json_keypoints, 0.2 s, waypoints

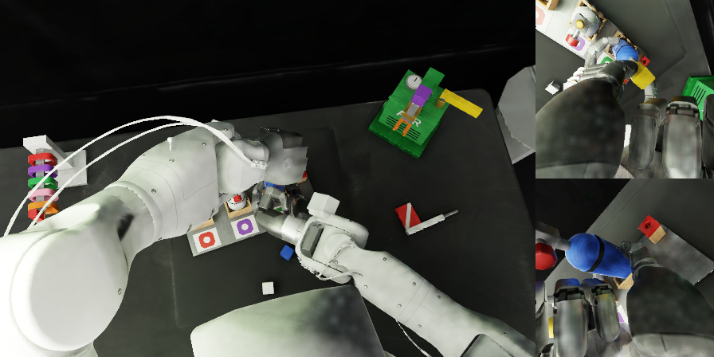R 487 -50 66, 96 -8 -27, -9 -100 0, 38, tips -54 -71 200, -52 -120 200, -27 -76 100, -7 -79 93, 14 -82 85. L 488 -47 173, 44 2 -90, 8 -100 2, 19, tips -44 82 193, -44 110 194, -26 77 98, -6 78 94, 16 80 88. Camera 170 25 1028, 32 -6 -94, -18 -98 0
{"right": {"points": [371.9, -39.6, 98.3, 489.6, -20.4, 66.2, 484.6, -78.6, 66.2], "thumb": [-54.5, -71.2, 200.3], "index": [-52.2, -120.3, 200.2], "middle": [-27.4, -76.0, 99.8], "ring": [-7.0, -78.7, 92.6], "little": [13.9, -82.0, 84.5]}, "left": {"points": [434.8, -49.6, 281.1, 489.3, -66.6, 173.8, 486.3, -28.1, 173.1], "thumb": [-43.7, 81.7, 192.9], "index": [-43.7, 110.0, 194.2], "middle": [-25.8, 77.2, 98.5], "ring": [-5.5, 78.3, 94.0], "little": [15.9, 80.4, 88.2]}}

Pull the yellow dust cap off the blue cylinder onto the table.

{"right": {"points": [371.8, -39.4, 98.1, 487.8, -39.4, 66.0, 486.1, -59.3, 66.0], "thumb": [-54.6, -70.9, 200.4], "index": [-52.2, -120.1, 200.2], "little": [13.9, -81.9, 84.6]}, "left": {"points": [434.8, -48.8, 291.1, 488.5, -56.2, 183.6, 486.9, -36.3, 183.3], "thumb": [-43.7, 81.6, 193.0], "index": [-43.7, 109.9, 194.2]}}
